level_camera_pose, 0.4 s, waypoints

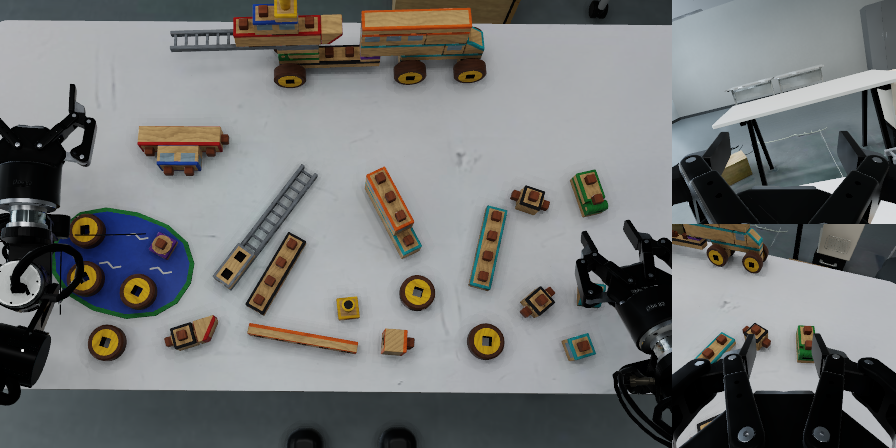R 359 865 217, -16 48 86, 97 -9 23, 55. L -386 788 399, -3 -7 100, 97 25 4, 88. Camera 1005, 0 97 26, 100 0 0
R590716304484548586597491523055 L404697350497493600597525504088

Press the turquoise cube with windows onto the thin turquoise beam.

R590730268486583553596498528046
